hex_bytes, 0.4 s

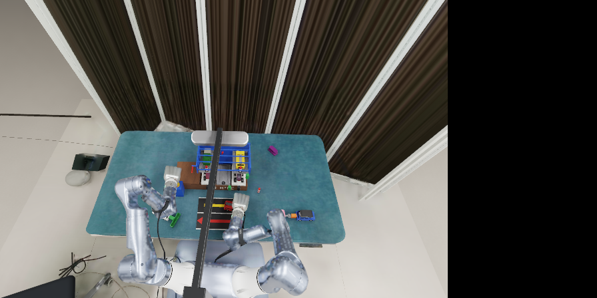R 60 1236 467, -48 87 11, 22 0 98, 52, tips -25 90 116, -39 132 134, -34 77 77, -48 82 64, -65 80 58. L -253 1136 563, 0 100 0, 3 0 100, 23, tips -6 100 114, 12 117 145, 13 82 72, 32 78 72, 49 80 66. Camera 1273, 0 82 57, 100 0 0

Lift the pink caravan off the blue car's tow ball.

7D180862F8168447EC6227F57E082080182E805800800800800800800800800800800800800800800800B9B800800800800800800800800800800800800800800800
